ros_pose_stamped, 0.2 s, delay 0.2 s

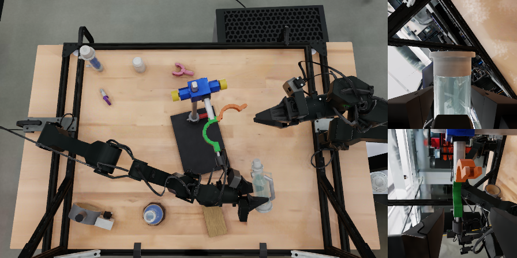R 5 -159 315, -15 98 -9, 7 -8 -99, 41. L -179 -206 106, 1 -100 -5, 62 5 -79, 46. Camera -160 -3 949, 21 1 -98, 0 -100 -1
right_pose: {position: {x: 0.0047, y: -0.1589, z: 0.3146}, orientation: {x: -0.735, y: -0.077, z: 0.035, w: 0.673}}
right_gripper: {position: 0.0411}
left_pose: {position: {x: -0.1795, y: -0.2059, z: 0.1060}, orientation: {x: 0.235, y: 0.687, z: -0.650, w: 0.226}}
left_gripper: {position: 0.0458}

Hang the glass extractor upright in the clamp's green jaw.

right_pose: {position: {x: 0.0062, y: -0.1586, z: 0.3130}, orientation: {x: -0.736, y: -0.076, z: 0.037, w: 0.672}}
right_gripper: {position: 0.0414}
left_pose: {position: {x: -0.1634, y: -0.1939, z: 0.1266}, orientation: {x: 0.113, y: 0.692, z: -0.702, w: 0.129}}
left_gripper: {position: 0.0003}
